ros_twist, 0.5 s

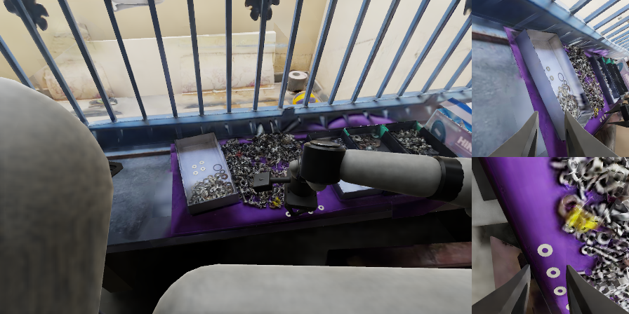R 381 -85 32, 1 0 -100, 99 -13 1, 32. L 417 348 131, 69 -63 -36, -21 -65 73, 23. Base. Camera 62 61 549, 69 1 -72, 2 -100 1

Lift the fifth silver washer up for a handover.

right_twist: {linear: {x: 0.002, y: 0.013, z: -0.010}, angular: {x: 0.01, y: -0.01, z: 0.01}}
right_gripper: {position: 0.032}
left_twist: {linear: {x: 0.000, y: 0.001, z: 0.000}, angular: {x: 0.00, y: 0.00, z: 0.00}}
left_gripper: {position: 0.022}
cmd_vel: {linear: {x: 0.000, y: 0.000}, angular: {z: 0.000}}
